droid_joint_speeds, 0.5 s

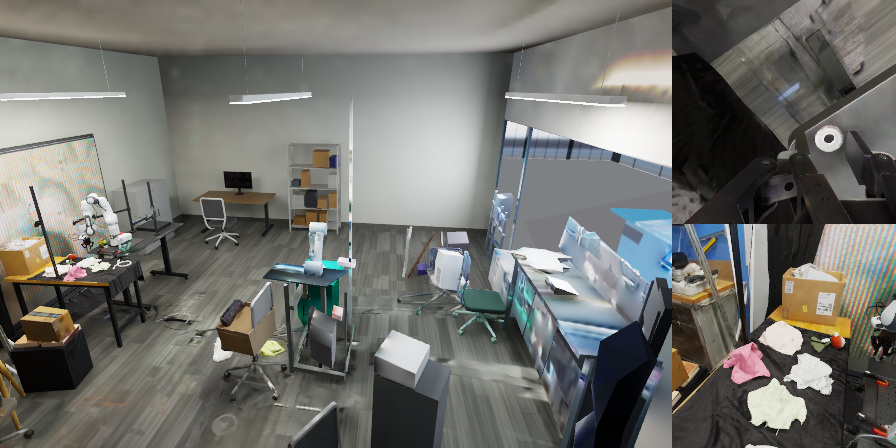R joints -53 13 -2 -167 -1 181 -112, 177 -267 48, -2 -2 -100, -84 55 0, 33. Camera 3613 3814 1968, -91 -23 -34, -24 97 0

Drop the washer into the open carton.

[0.00, 0.00, 0.00, 0.00, 0.00, 0.00, 0.00, 0.62]
